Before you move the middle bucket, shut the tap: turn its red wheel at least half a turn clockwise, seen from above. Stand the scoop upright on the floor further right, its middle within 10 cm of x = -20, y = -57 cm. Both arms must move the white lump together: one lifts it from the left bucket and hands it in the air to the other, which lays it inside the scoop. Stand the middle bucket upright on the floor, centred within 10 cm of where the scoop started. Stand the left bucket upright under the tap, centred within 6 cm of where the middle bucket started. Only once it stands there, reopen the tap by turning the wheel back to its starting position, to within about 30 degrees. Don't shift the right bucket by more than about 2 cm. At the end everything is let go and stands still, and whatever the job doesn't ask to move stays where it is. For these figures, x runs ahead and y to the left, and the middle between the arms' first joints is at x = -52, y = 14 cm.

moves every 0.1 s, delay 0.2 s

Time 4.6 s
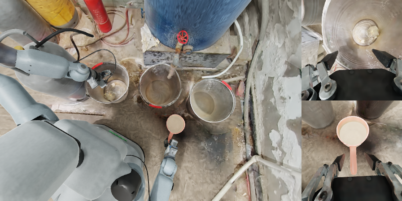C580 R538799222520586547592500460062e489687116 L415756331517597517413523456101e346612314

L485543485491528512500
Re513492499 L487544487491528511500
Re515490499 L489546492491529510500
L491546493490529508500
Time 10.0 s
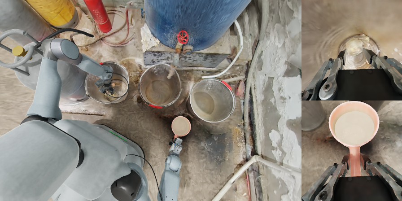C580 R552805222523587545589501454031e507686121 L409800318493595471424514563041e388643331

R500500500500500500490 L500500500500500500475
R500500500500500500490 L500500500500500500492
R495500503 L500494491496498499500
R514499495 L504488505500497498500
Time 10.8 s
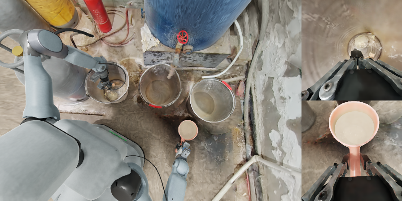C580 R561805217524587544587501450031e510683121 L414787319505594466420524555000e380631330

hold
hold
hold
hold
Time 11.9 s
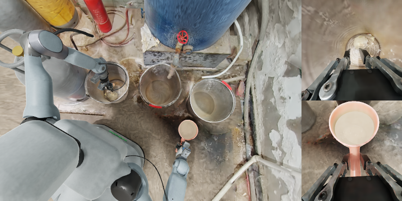C580 R561805217524587544587501451031e510683121 L413793320505595470411518542039e380636331

L487539498506476510540
L491531498505481508535
L493524499503486506521
L498513500502493503510
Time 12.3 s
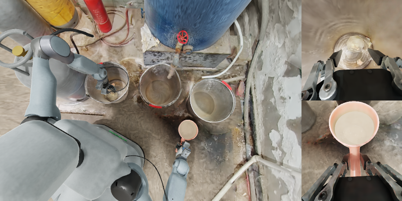C580 R561805217524587544587501451031e510683121 L407807319500598479401503511091e382645332

L499505501
hold
hold
hold
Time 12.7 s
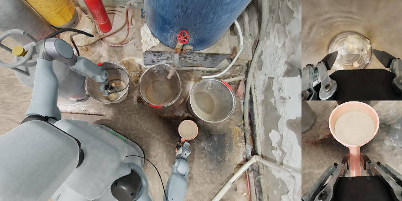C580 R561805217524587544587501451031e510683121 L407810319499598481400500505101e383650332

L501513500500499500500
L501524500500498500500
L500534497
L500538496
L500535495
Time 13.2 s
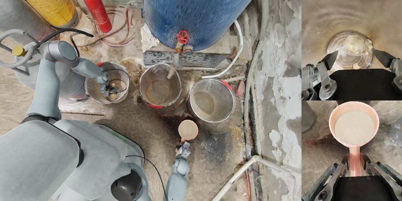C580 R561805217524587544587501451031e510683121 L407818319499598481400500503101e385656331

L500530496
L501517499
L501506501
L501501502
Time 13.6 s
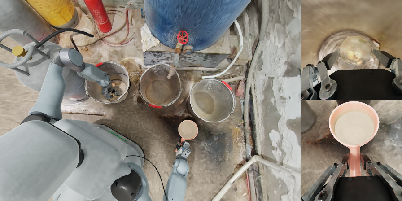C580 R561805217524587544587501451031e510683121 L407829316499598480400500503101e387665330

hold
hold
hold
L501500501500499499460
L500500501500499500460
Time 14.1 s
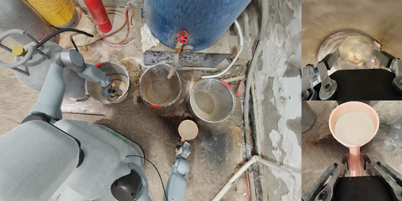C580 R561805217524587544587501451031e510683121 L407829317499598481400500503101e387666330

L499500500500500500460
L499500500500500500460
L499500500500500500460e509498500
L499500500500500500460e509498500
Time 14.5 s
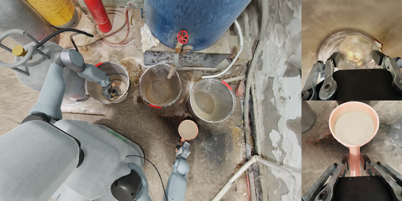C580 R561805217524587544587501451031e510683121 L407829317500598481400500502081e388666330

hold
hold
hold
R506500497 L501489502
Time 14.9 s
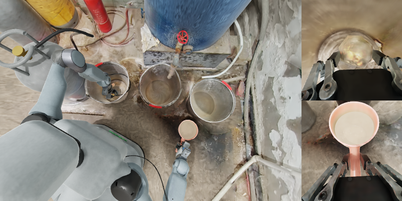C580 R561805217524587544587501451031e510683121 L407829317500598481400501502081e389664330

R511500495500501500490 L502479504
R521499490500502499490 L506465506500501498490
R527499487500503499490 L508456506499501496490
R536499482500504499490 L511446507496502491490
R540499480500504500490 L515440508494504486490
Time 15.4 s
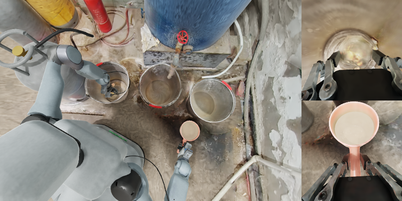C580 R568805214525587544586501449031e511683122 L408817319502598480400503503081e385654331

R545499480499504499490 L516436511494504483490
R546498480499504499490 L518435510494504482490
R544498480500505499490 L522435508495502484490
R545499478500505499490 L525436504495500485490
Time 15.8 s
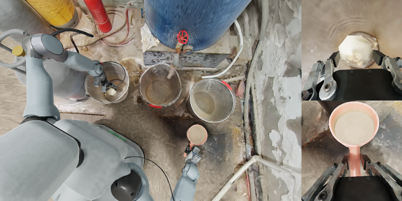C580 R583805206527587542583501445031e515682124 L415792322522593471404526509081e372637330

R542501480500505499490 L532438498496498487490e469469485
R540502481500505499490 L534441495496495489490
R530508485500504499490 L541442488496493491490
R524514487500503500490 L543444486497492494490
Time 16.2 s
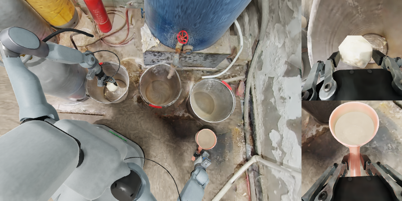C580 R599805199530586540580500439031e519683127 L426768323539586467410543504081e360624325

R514518492 L544448481498491496490
R510518494 L545451479498490497490
R504517498 L546454474498489498490e500475487
R501515499499501500490 L548456474499489498490e502478488
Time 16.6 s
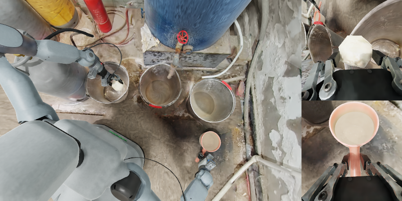C580 R606811195531586540578500438031e522687131 L443748317550582470413548488081e358612319

R499509500 L552460470499489496490
R499503501 L554464470500490495490
L555470467501490494490
L556473467502490493490e520499505
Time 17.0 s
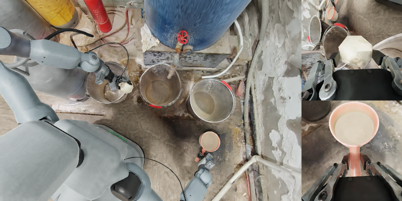C580 R606814195532587539578500437031e522690133 L464732308558579479419552472081e361605316

L557479464502491491490e526508511
L558483462502492490490
L557490461503492490490
L558493461504492489490
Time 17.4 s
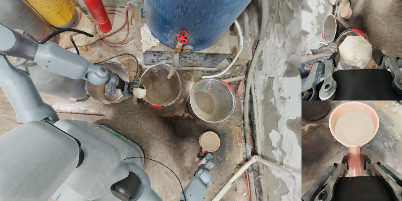C580 R606814195532587539578500437031e522690133 L487723298569572493431562463081e373606319

L555497461504493490490
L553499463504494490490e563541511
L541500473503496492490e549535506
L529501480501497494490
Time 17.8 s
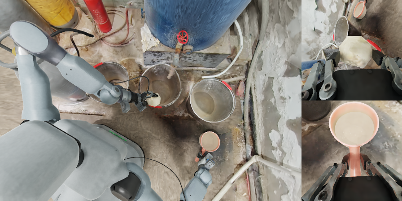C580 R606814195532587539578500437031e522690133 L510720285579561507446575461081e394615323

L515500492501498497490
L505501496
hold
hold
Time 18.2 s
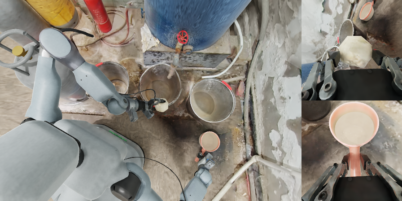C580 R606814195532587539578500437031e522690133 L517720280582557509451578460081e405623324

hold
R500500500500500500540
R500500500500500500540
R500500500500500500540
R500500500500500500527
R500500500500500500512
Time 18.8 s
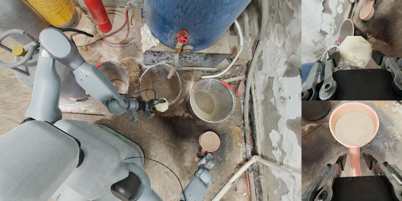C580 R606814195532587539578500437067e522690133 L517720280582556510451578460081e405623324

R500500500500500500505
hold
hold
hold
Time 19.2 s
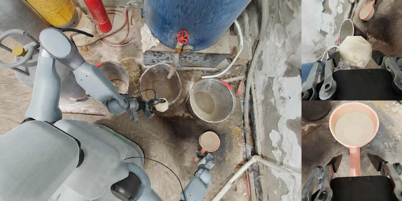C580 R606814195532587539578500437079e522689132 L517720280582556510451578460081e405623324

hold
R496490496
R493480493501500500500
R486462500505497501500
R482449510509494501500
R480441523512491501500
R478441529514490502500
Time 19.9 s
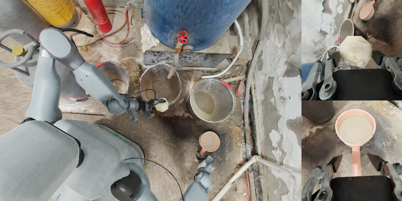C580 R601802195529584545579505439079e519681126 L517720280582556510451578460081e405623324

R474444534515490502500
R471447534514490503500
R464453536514490504500
R463454538514491503500e483498491
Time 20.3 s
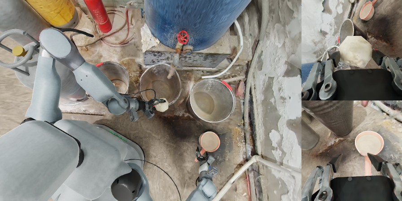C580 R590780207518574564586519453079e514672120 L517720280582556510451578460081e405623324

R457460538514492504500e481502492
R455462538514492505500
R454463539514491505500
R454464539513491505500
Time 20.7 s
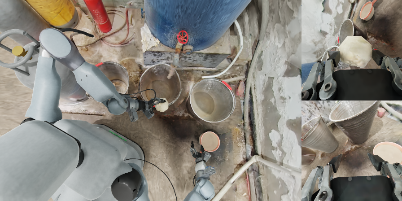C580 R574763222506561579589532469079e509671116 L517720280582556510451578460081e405623324

R453463538512491506500
R453461537512491506500
R453460535511490506500
R453460535511490507500
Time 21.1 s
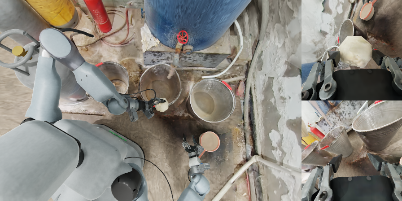C580 R556749237491546588589543486079e506672116 L517720280582556510451578460081e405623324

R454458534510489508500e502507503
R454457533509488508500e505507504
R455455532509489508500
R454455532508489508500
